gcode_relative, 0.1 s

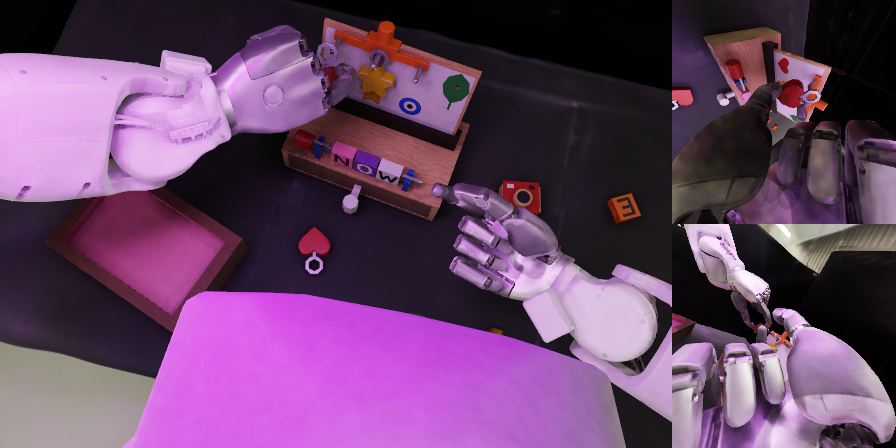R 399 -51 211, 16 81 57, -16 -55 82, 23, tips -47 -79 198, -44 -109 196, -26 -77 97, -6 -78 92, 12 -86 82. L 514 116 188, 69 -13 -71, 40 -75 52, 36, tips -49 74 196, -48 124 197, -27 81 94, -5 83 90, 13 89 80. Camera 174 24 794, 27 6 -96, 21 -98 0

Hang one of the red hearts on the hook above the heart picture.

T1 G91 G1 X0.0 Y0.0 Z0.0 A0.0 B0.0 C0.0 S24.5
T2 G91 G1 X0.8 Y-1.1 Z-1.0 A0.0 B0.0 C0.0 S0.0
